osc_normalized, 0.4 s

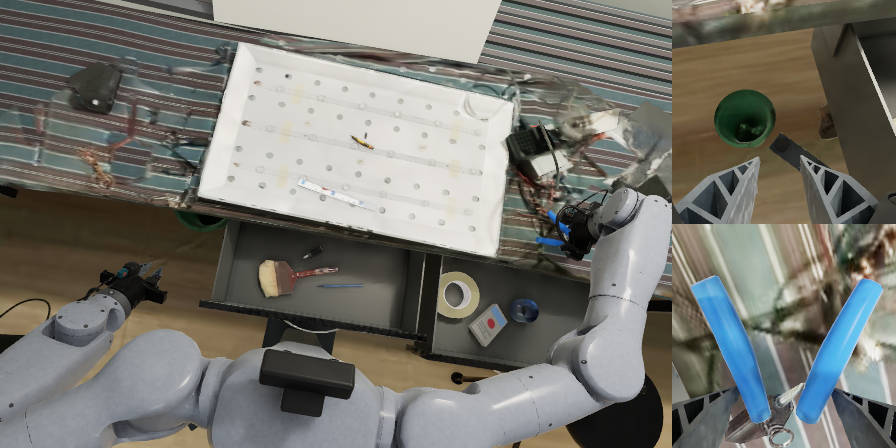R 418 -583 55, 3 -10 -99, 95 -30 5, 52. L 156 371 10, 56 -8 -82, -14 -99 0, 24. Camera 147 26 1015, 19 -5 -98, 18 -98 8

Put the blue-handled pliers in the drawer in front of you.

[-0.060, 0.356, 0.079, 0.217, 0.010, -0.168, 0.72, 0.000, 0.000, 0.000, 0.000, 0.000, 0.000, 0.39]
